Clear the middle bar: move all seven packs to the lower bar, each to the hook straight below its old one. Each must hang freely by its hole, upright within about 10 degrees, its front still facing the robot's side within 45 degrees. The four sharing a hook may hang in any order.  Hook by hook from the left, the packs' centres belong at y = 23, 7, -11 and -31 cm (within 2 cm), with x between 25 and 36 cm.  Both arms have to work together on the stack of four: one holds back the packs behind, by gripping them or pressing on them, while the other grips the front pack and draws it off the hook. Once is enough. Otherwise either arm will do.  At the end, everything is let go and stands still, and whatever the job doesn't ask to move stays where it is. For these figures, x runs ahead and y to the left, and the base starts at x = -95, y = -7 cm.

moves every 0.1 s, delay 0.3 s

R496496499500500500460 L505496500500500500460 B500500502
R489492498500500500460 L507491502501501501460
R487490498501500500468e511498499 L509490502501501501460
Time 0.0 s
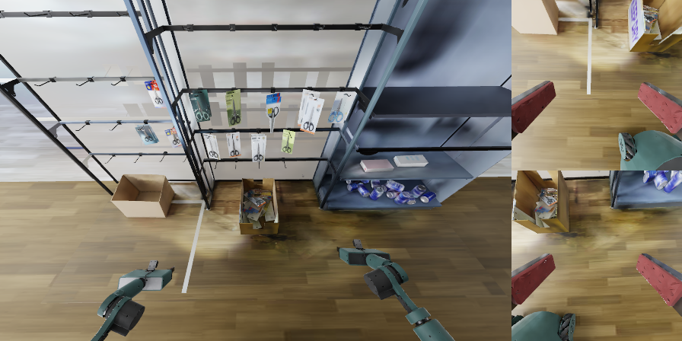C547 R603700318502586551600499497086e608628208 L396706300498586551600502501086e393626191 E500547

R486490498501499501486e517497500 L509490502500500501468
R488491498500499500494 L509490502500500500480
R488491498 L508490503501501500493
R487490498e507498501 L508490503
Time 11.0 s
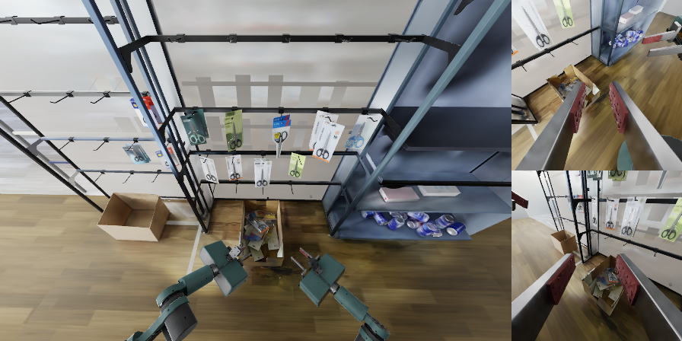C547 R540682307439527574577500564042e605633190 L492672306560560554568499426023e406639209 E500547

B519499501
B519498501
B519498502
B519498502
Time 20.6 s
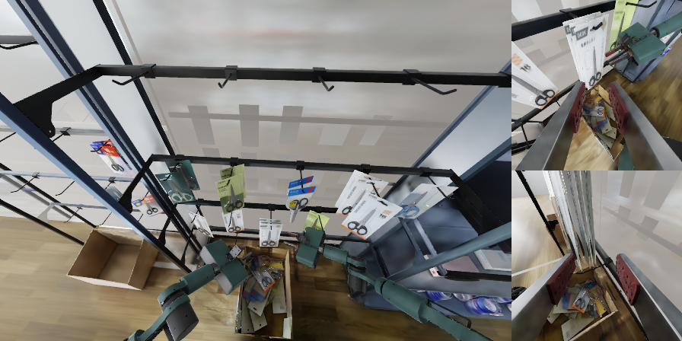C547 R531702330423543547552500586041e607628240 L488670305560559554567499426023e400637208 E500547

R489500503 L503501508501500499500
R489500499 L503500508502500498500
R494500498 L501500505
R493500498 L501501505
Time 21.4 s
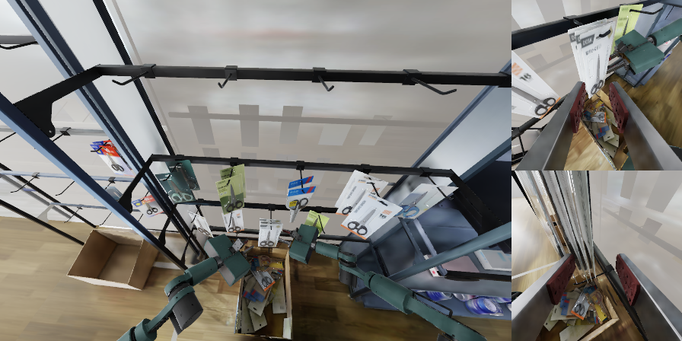C547 R525702333423543547552500586041e601627244 L490670311562555556567499426023e401637212 E500547

R493499499 L501500505
R495500499 L501500504
R498500500501501500495 L501500504501500499500
R500500502501501500495 L501500504
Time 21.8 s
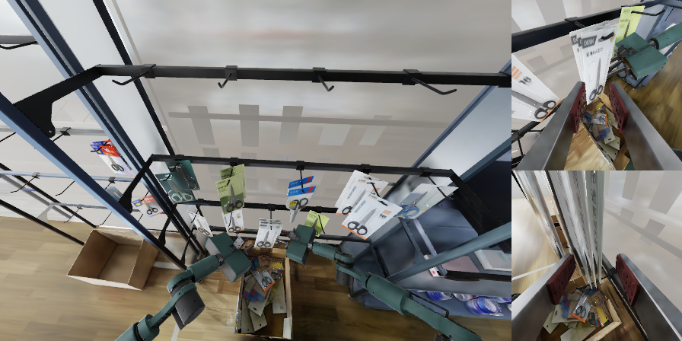C547 R521702333423543547551500586041e599628244 L490670314562555556567499426023e401637214 E500547

R500500503500500500491 L502501504
R500500502500500500491 L502500504
R501499502500500500491 L501500504
R500500502500500500491 L501500504501500499500
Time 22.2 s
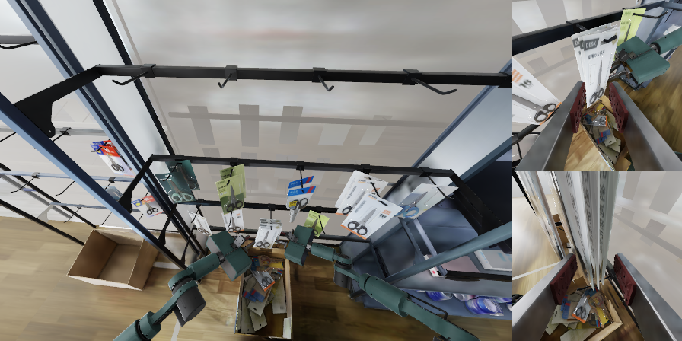C547 R520702332423543547552499586036e598628243 L491671315563554556567499426023e401637215 E500547

R500500502500500500491 L501500503
R500500502500500500491 L501500503
R500499502500500500491 L501500503
R500500501500500500492 L500500502
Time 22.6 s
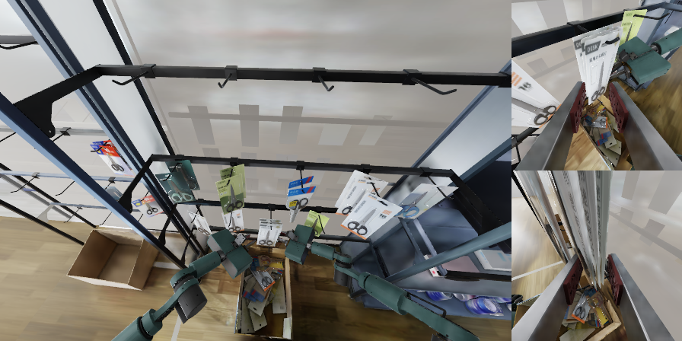C547 R520702333423543547552499585024e598628244 L492671317563553557567499426023e402637216 E500547

R500500501500500500493 L500500501
R500500502500500500494
R500500502500500500495
R500500502500500500495
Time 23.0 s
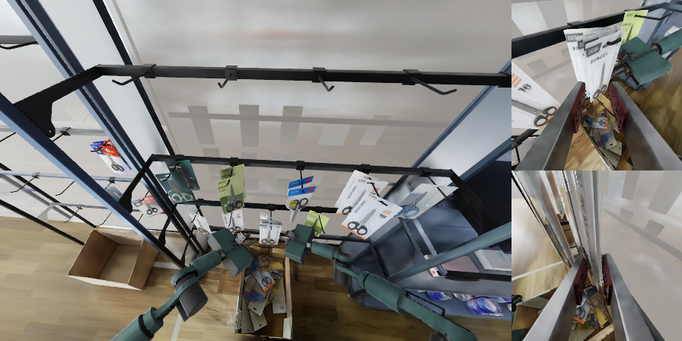C547 R520702334423543547552499586013e597627244 L492671317563553557567499426023e402637217 E500547

R500500502500500500495
R500500503500500500495
R500500503500500500506
R500500502
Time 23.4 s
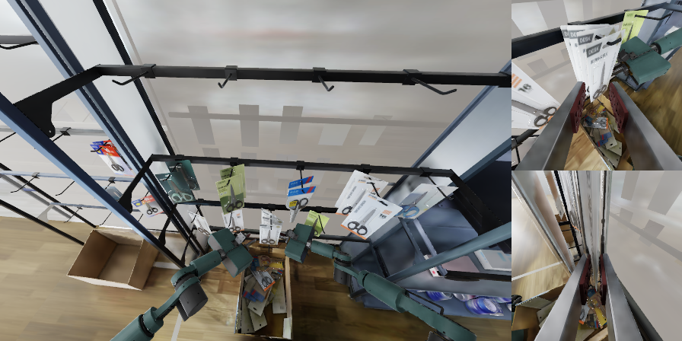C547 R520702335423543547552499586008e597627245 L492671318563553557567499426023e402637217 E500547

R500500502
hold
hold
hold
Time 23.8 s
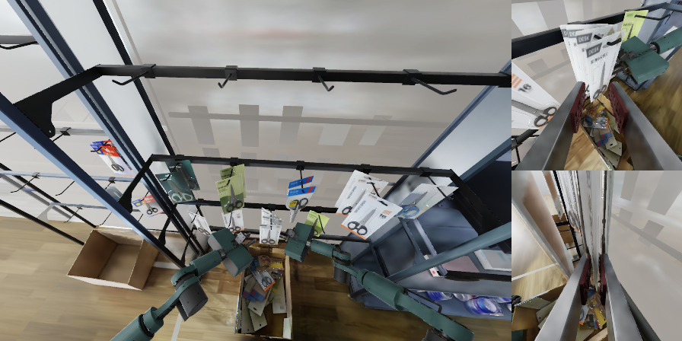C547 R520702336423542547552499586008e596627246 L492671318563553557567499426023e402637217 E500547

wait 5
L503501505499499501500
L505502510498497502500
L507501511498497502500
L507501511498497502500
L506501511498497502500
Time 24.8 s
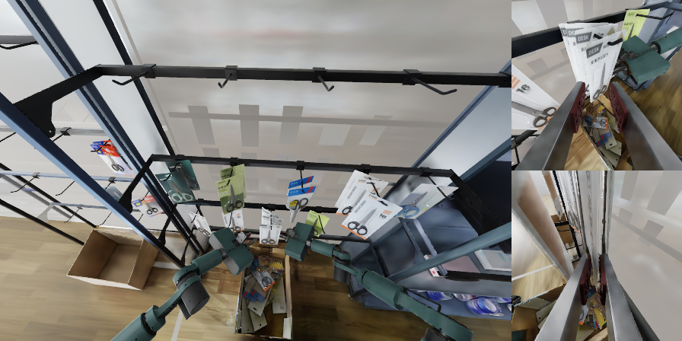C547 R520702336423542547552499585008e596627246 L493671319562554557568499427023e404636218 E500547

L506501511498497502500
L507501511498498502500
L507501511498500502500
L504500507
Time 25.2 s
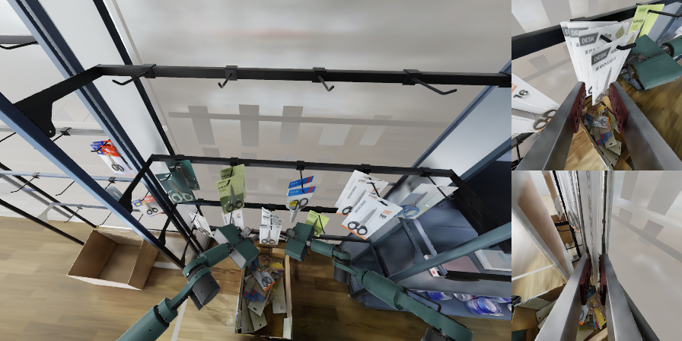C547 R520702336423542547552499585008e596627246 L495672323558557558571499430023e411635221 E500547

L504502505500507501500
L506504505500513500500
L503502506500509500500
L504501504500508500500
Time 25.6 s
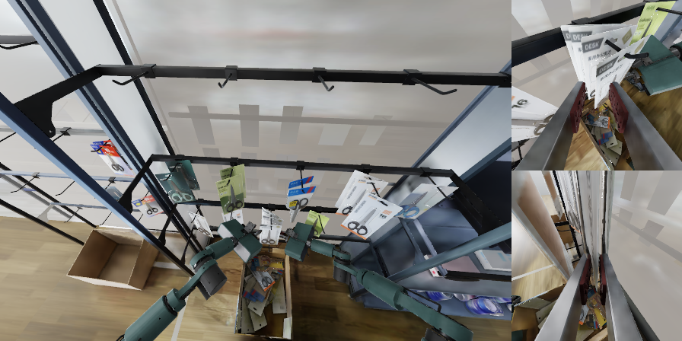C547 R520702336423542547552499585008e596627246 L498673327557560556570499429023e414634227 E500547

L505502504500511500500
L503502506500511500500
L503501502499506501500
L503500498
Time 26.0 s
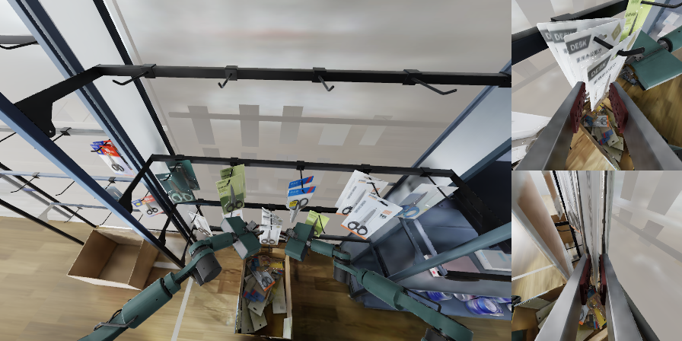C547 R520702336423542547552499585008e596627246 L500674328565560546558498419023e406633238 E500547

L504499496498500501500
L503500497
L503500497
L503500497499500501500
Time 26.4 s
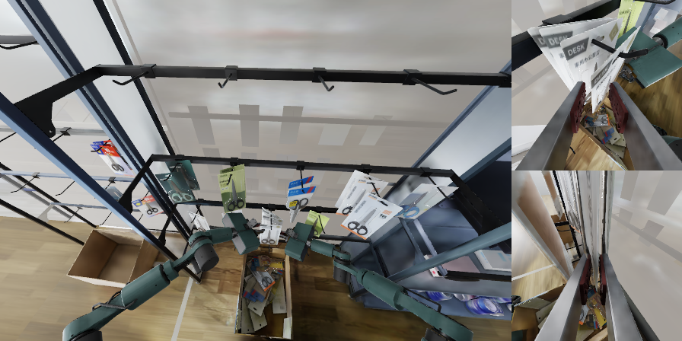C547 R520702336423542547552499585008e596627246 L502674329568561540552498415023e402631246 E500547

L503500497498500501500
L502500498
L502500498
L502500498499500500500
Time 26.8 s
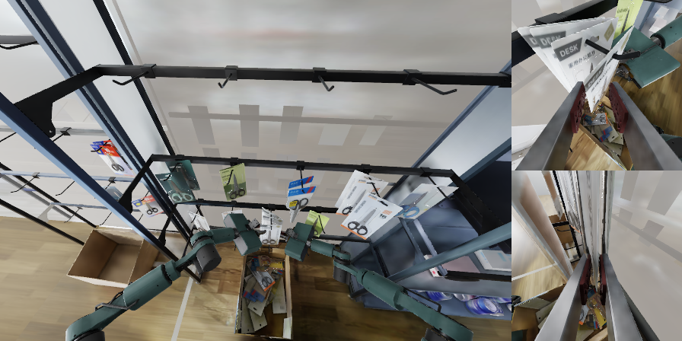C547 R520702336423542547552499585008e596627246 L503674328567563539552497415023e404631246 E500547

L502500498
L501500498499500501500
L501500498
L502500498499500500500
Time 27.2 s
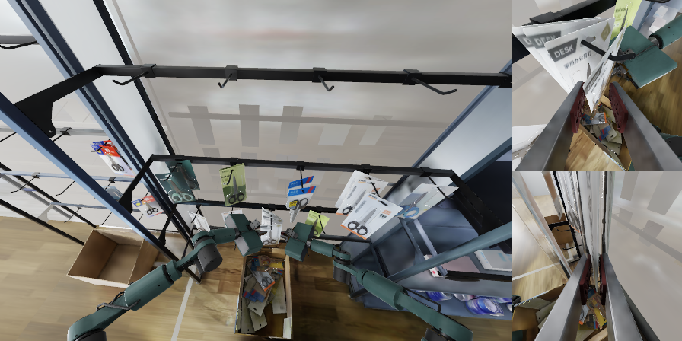C547 R520702336423542547552499585008e596627246 L504674327567563538552496415023e405631246 E500547

L502500499
L502500499499500500500
L502500498e506500497
L501500498499500501500e507501497
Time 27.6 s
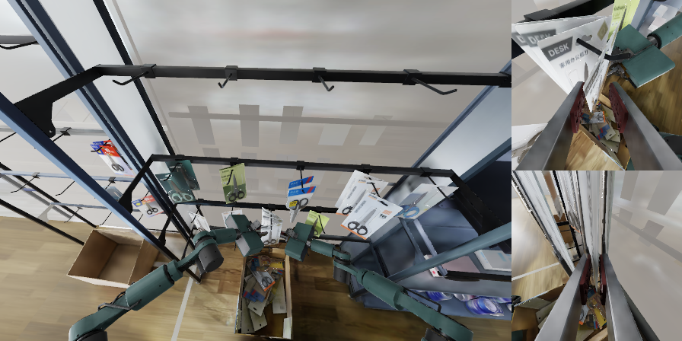C547 R520702336423542547552499585008e596627246 L504674326567564537552495415023e405630246 E500547

L501500498
L501500498499500500500
L501500499499500500477
L500500500500500500477
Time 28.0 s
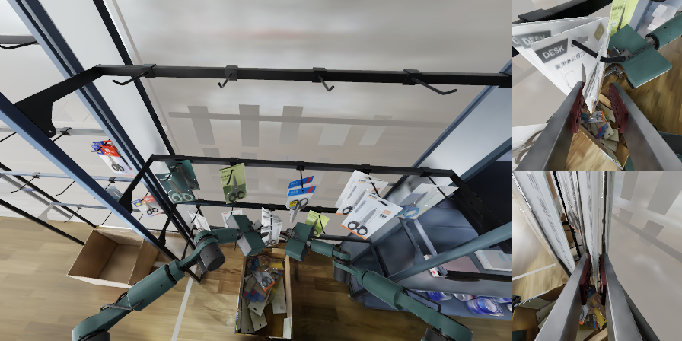C547 R520702336423542547552499585008e596627246 L505674326566565536552494415023e407630245 E500547

L500500500500500500491
hold
hold
hold
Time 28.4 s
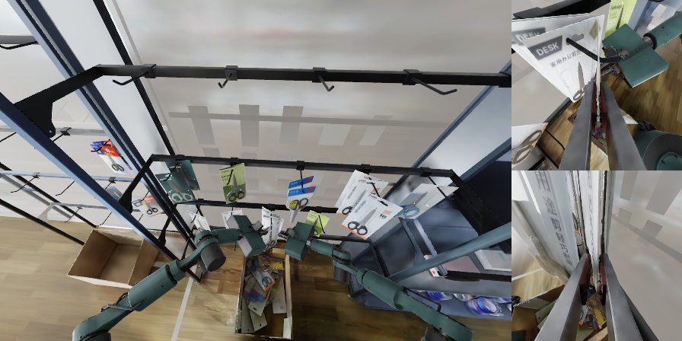C547 R521702336423543548552499585008e596627246 L506674325567566536552493415002e408630245 E500547

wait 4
L498498497494496504499
L496496494488492508499
L497494492491494506499
L498494491495496503499
L499493490497498502499
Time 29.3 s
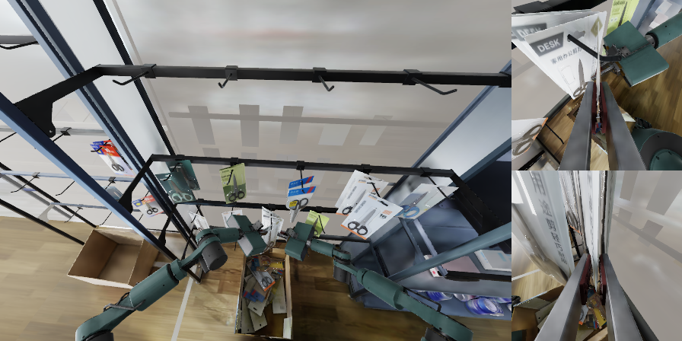C547 R521702336423543548552499585008e596627246 L505674325564568535554492416002e409630245 E500547

L499492490
L499491490
L499491489
L499491489
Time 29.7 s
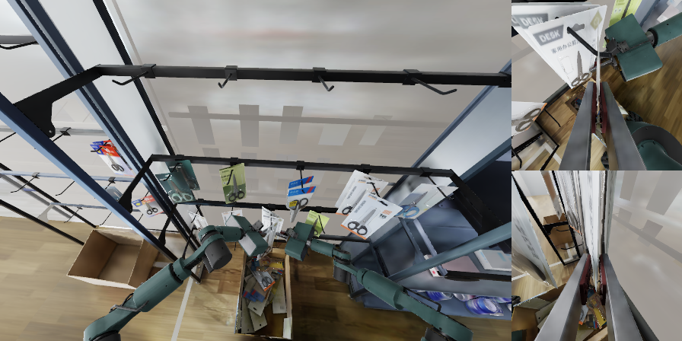C547 R521702336423543548552499585008e596627246 L504671321556576532561488422002e414630245 E500547

L499492489e504504486
R503499504500501500527 L499493488e506504485
R505498508500502500527 L500493487
R505499510499504500515 L499492488
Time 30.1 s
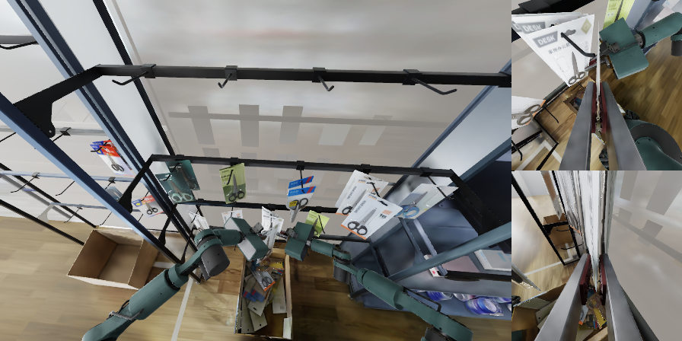C547 R521702336423543548552499585008e596627246 L504667316557576532561488421002e414631242 E500547

R505498511499506500500 L499492488
R506498510500508500500 L500496493
R507497510500510500500 L500500498e507501491
R507498509500511500500 Le508500491
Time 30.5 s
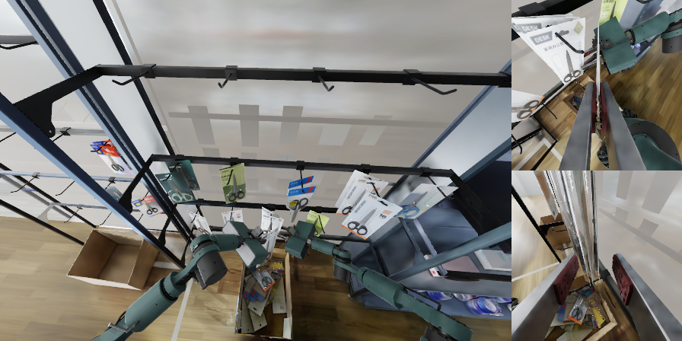C547 R522702338424543549554500584034e596627247 L503664312557576532561488421002e415632237 E500547

R506498509500510500500
R505497502500506501500
R505495496500503501500
R505496494
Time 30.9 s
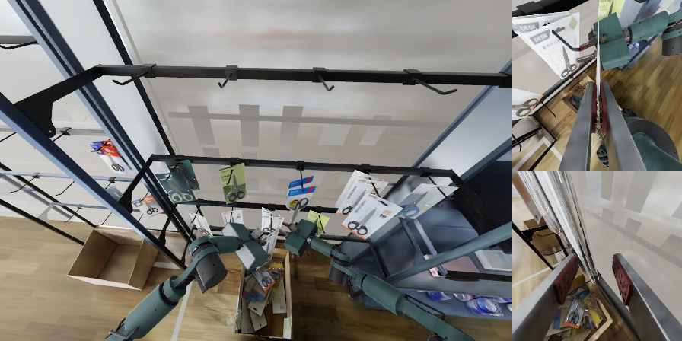C547 R525701343433543561567499574034e596629242 L503663310557576532561488421002e417632234 E500547

R505496494500502500500 Le506500494
R504496494 Le507500493
R504497495
R504498496500501500500
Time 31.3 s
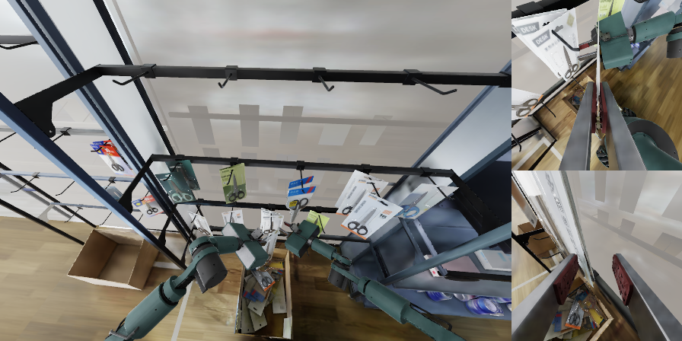C547 R527699343435542563570500571034e597630238 L503663310557576532561488421002e417632234 E500547

R503498497
R503497497500501500500
R503497497
R503498497500501500500
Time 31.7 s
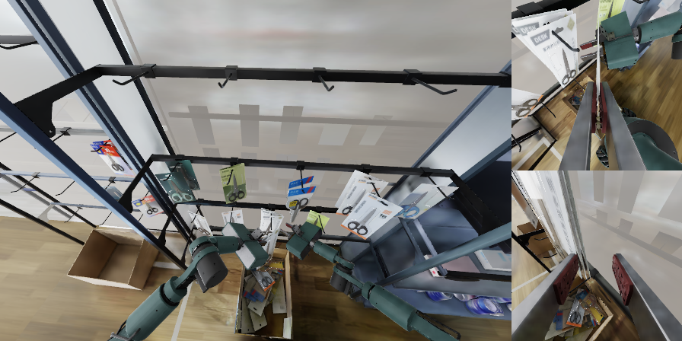C547 R528697340437542565571500570034e600631234 L503663310557576532561487421002e418632233 E500547

R503498497
R502499497 Le505500495
R502499498499501500500 Le506500494
R501499499
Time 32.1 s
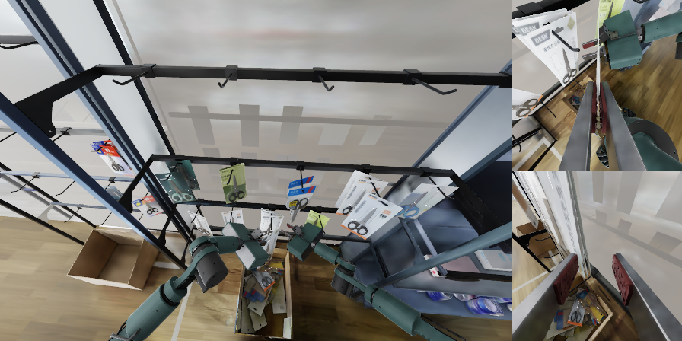C547 R529696339437542566572500569034e602631232 L503663310557576532561488421002e419632233 E500547

R501499499
R501499498
R501499498
R501499498500501499500
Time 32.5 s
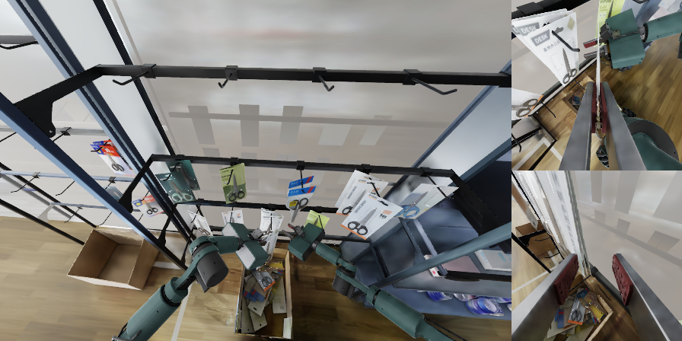C547 R530695338438542566573500568034e603631231 L503663310557576532561488421002e420632232 E500547

R501499498
R501499498
R502499499
R502499499
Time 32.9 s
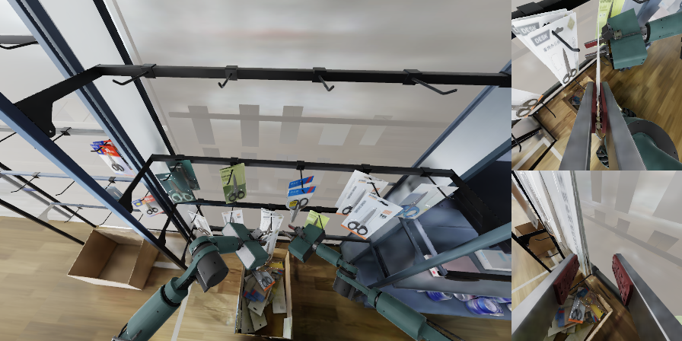C547 R530695337439543566573500568034e604631230 L503663310557576532561488421002e420632232 E500547

R501499498
R501499498500501500500
hold
hold
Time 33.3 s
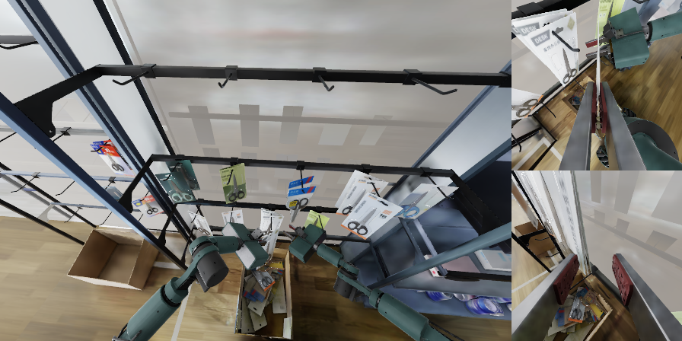C547 R531694337439543567574500568034e605631229 L503663310557576532561488421002e420632232 E500547

hold
hold
hold
R499497497501501502500e498501494
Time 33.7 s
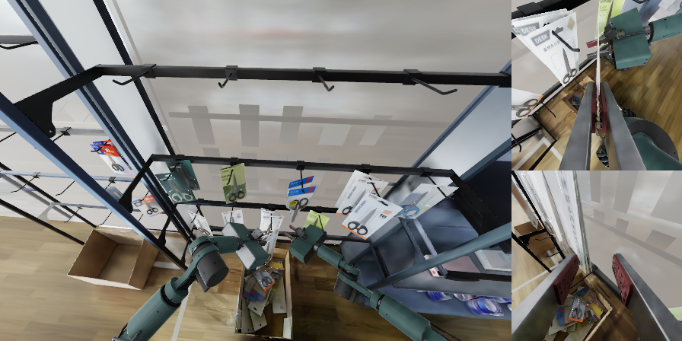C547 R532695336439543567574500567034e604632227 L503663310557576532561488421002e420632232 E500547

R498489489502502505500e494504480
R500480481503505509500e490506462
R512474476505509510500e486505446
R530473473505514509500e484501435
R550478471505517505500e482495432
R566484468504519502500e481489433
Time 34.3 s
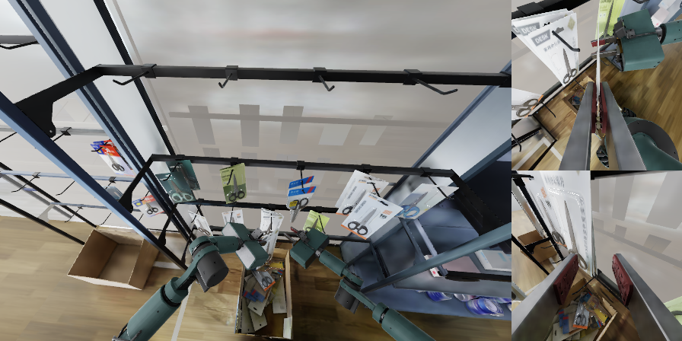C547 R532688331440535572577504563034e601633216 L503663310557576532561488421002e420632232 E500547

R571491466503518497500e483485440
R561495469501514495500e486485454
R540498479500509497500e491489472
R515499491500503499500e496496490
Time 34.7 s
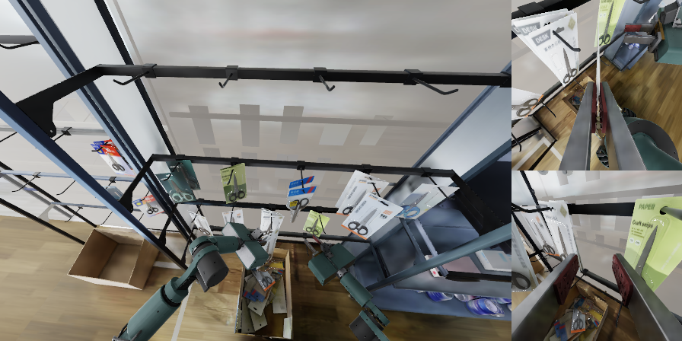C547 R551680320455526586589505546034e595632192 L503663310557576532561488421002e420632232 E500547

R502500498
hold
hold
hold
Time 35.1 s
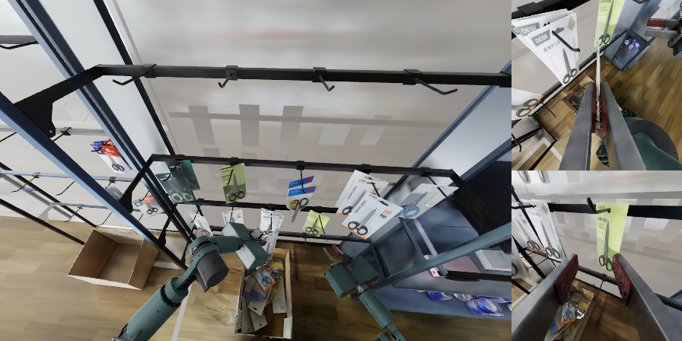C547 R568678311468527591594500533034e591627179 L503663310557576532561488421002e420632232 E500547

R503504503500497499500
R505508506499494499500
R506509508498493499500
R506509508499493499500
R506509508499493498500e523503517
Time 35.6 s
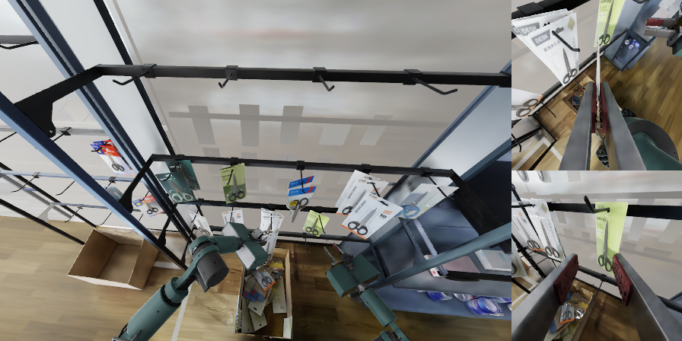C547 R569679312466527590593500536034e594628180 L503663310557576532561488421002e420632232 E500547

R506509508498493498500
R506509508499493498500
R506509508499493499500
R505508509499493499500
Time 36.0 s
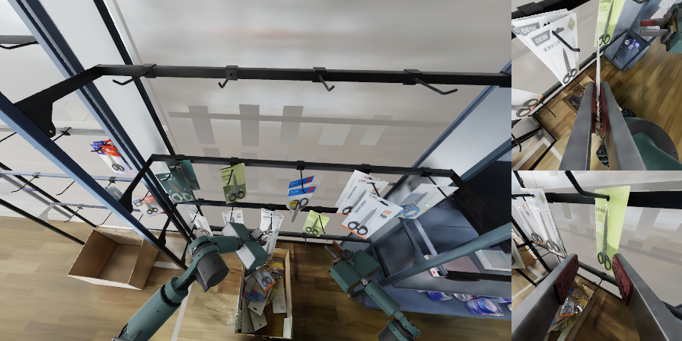C547 R571683315457530585589500545034e606629187 L503663310557576532561488421002e420632232 E500547

R504508510499493499500
R504507511499493499500
R504506511499493499500
R503505512499493499500
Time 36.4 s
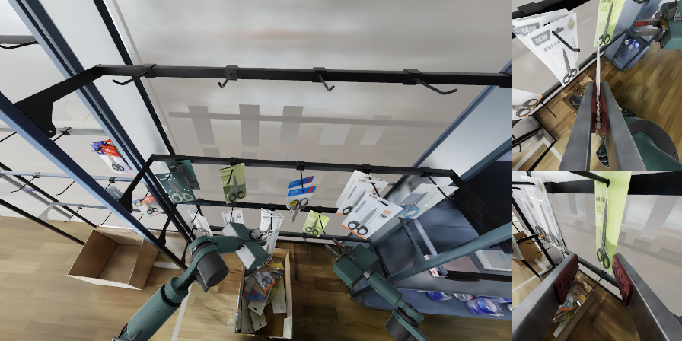C547 R573687319449532580584499554034e615630196 L503663310557576532561488421002e420632232 E500547

R502505512499494498500
R501504513499494498500
R501504513499494499500
R502504513499494499500
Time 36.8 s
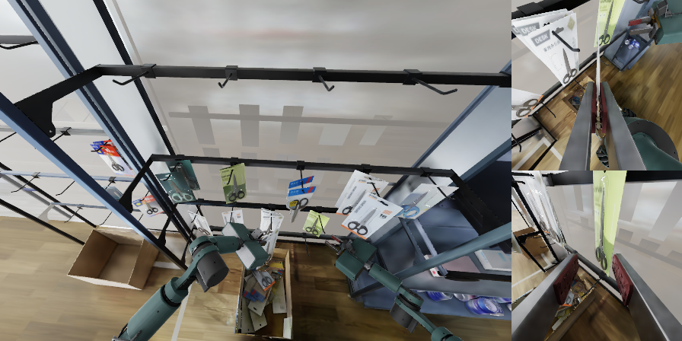C547 R575689324442534574578499562034e621629206 L503663310557576532561488421002e420632232 E500547

R501504512499495499500
R500502508499497499500
R499501507499497499500
R499501509500496500500
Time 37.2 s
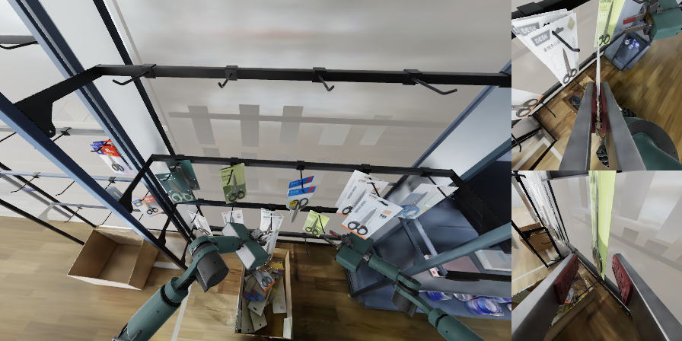C547 R575691329436536568573499568034e624628216 L503663310557576532561488421002e420632232 E500547

R499501508500497500500
R497501506500498499500
R495501506500497500500
R496500506
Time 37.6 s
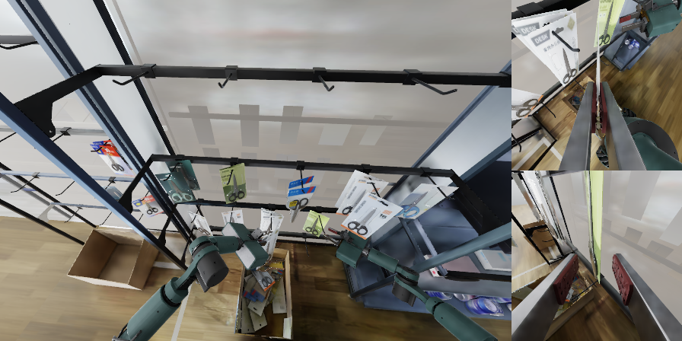C547 R575692332433537565569499572034e624627222 L503663310557576532561488421002e420632232 E500547

R496500505500498500500
R496500504
R496500504
R496500503
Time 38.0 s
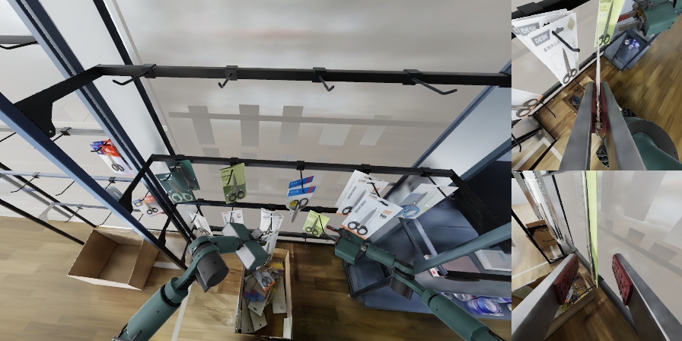C547 R574692335431538562567499574034e623627226 L503663310557576532561488421002e420632232 E500547

R497500502500499500500
R497500502
R497500503500499500500
R498500502
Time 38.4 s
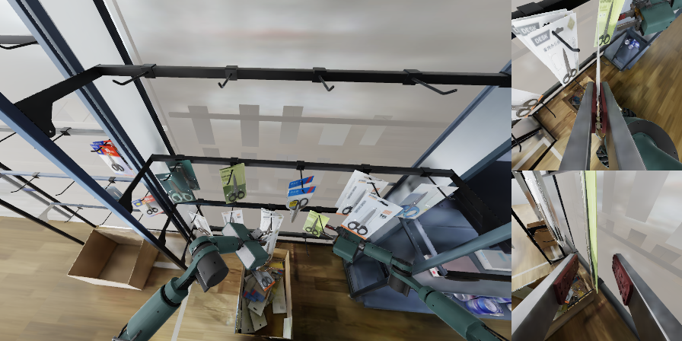C547 R572692336431537562566499575034e623627228 L503663310557576532561488421002e420632232 E500547

R498500502
R498500501500499500500
R498500501
R498500502
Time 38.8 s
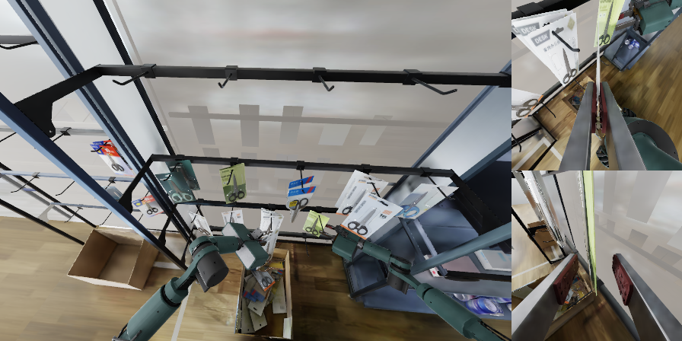C547 R571692337430538561566499576034e622627230 L503663310557576532561488421002e420632232 E500547

R498500502
R498500502500499500500
R498500501
R498500501
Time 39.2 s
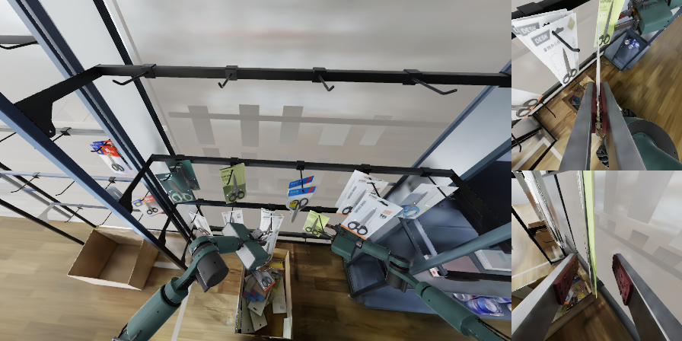C547 R571692338430537560565499576034e621627231 L503663310557576532561488421002e420632232 E500547

R498501501
R498500502500499500500
R498500502
hold
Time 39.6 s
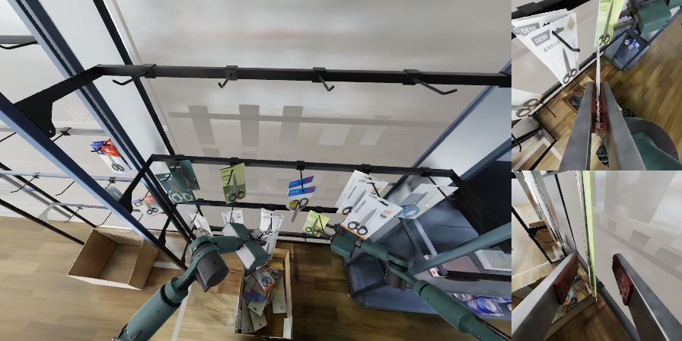C547 R570692339429537560564499577034e621627233 L503663310557576532561488421002e420632232 E500547

R499500500500500500466
R500500500500500500466
R500500500500499500480
hold
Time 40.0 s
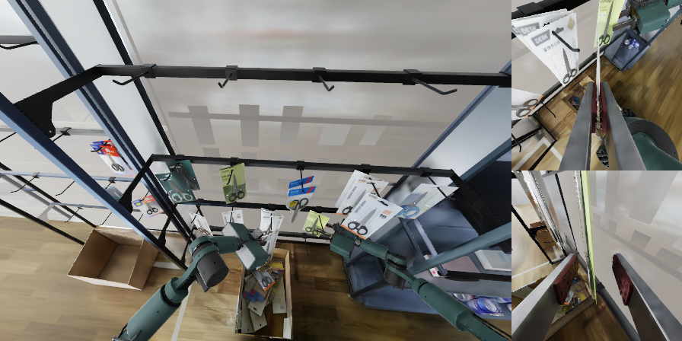C547 R569692339429537559564499577027e620627234 L503663310557576532561488421002e420632232 E500547

hold
hold
hold
hold
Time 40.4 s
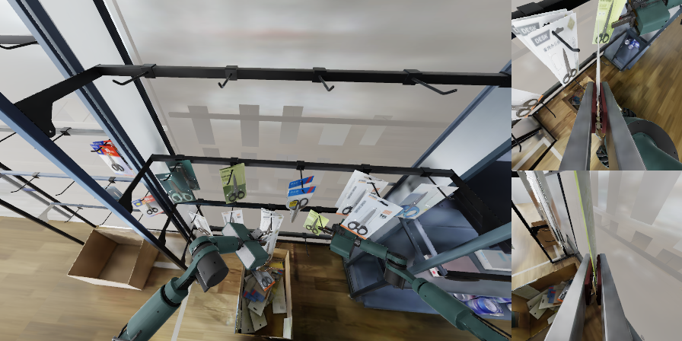C547 R569692339428537558563499578003e620627234 L503663310557576532561488421002e420632232 E500547

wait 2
R500499494498500500498
R499499489497499500498
R499500486497498500498
R500499486497498500499
R500499485498497499499
R500499486498497500499
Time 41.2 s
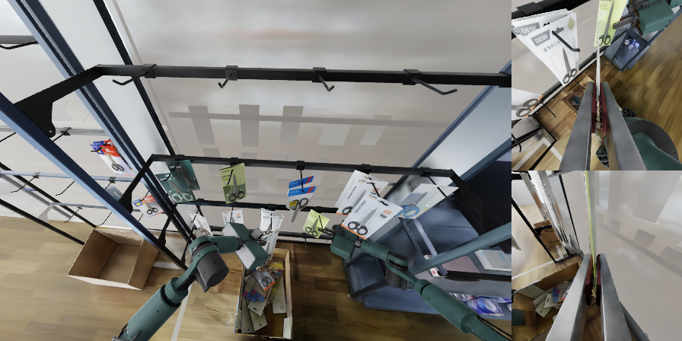C547 R568692336427539557562502578002e623626232 L503663310557576532561488421002e420632232 E500547

R499500486497497500499
R499499486497498500499
R499499485498498499499
R499500485498497499499
